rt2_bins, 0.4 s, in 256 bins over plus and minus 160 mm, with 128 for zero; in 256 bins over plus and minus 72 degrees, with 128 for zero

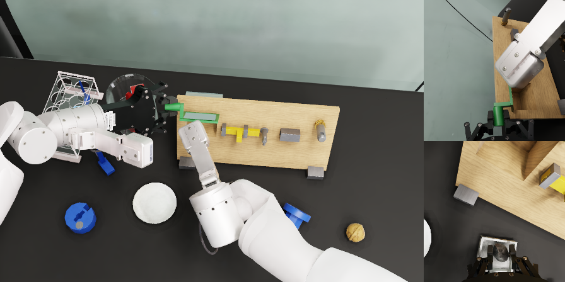R 564 -7 31, 50 1 -87, 45 -86 25, 24. L 656 108 174, 53 -74 -42, -64 -3 -76, 16. Camera 192 -28 1007, 44 6 -90, 13 -99 0

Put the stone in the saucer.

0 113 171 146 159 120 112 196 128 128 128 128 128 128 209
